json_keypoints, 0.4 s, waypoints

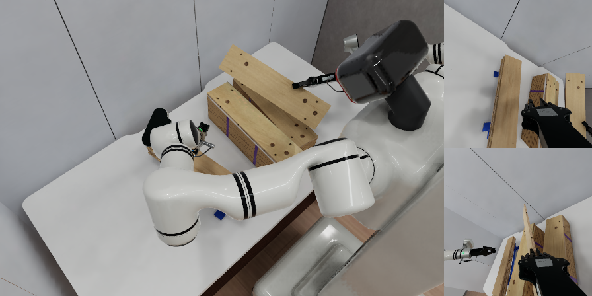R 346 -161 216, 65 68 -35, 26 -62 -74, 8. L 388 201 220, 37 -45 -81, 26 -79 55, 23. Camera -90 553 1032, 42 -38 -82, -67 -74 0
{"right": {"points": [268.7, -242.4, 257.8, 342.8, -152.1, 226.7, 350.2, -169.7, 205.9]}, "left": {"points": [343.8, 254.0, 317.4, 394.0, 183.4, 231.6, 382.7, 217.6, 207.8]}}

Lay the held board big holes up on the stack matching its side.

{"right": {"points": [250.1, -238.7, 213.9, 339.3, -163.1, 184.8, 340.3, -173.6, 167.8]}, "left": {"points": [349.1, 242.7, 257.9, 392.9, 156.1, 184.1, 386.6, 188.4, 155.3]}}
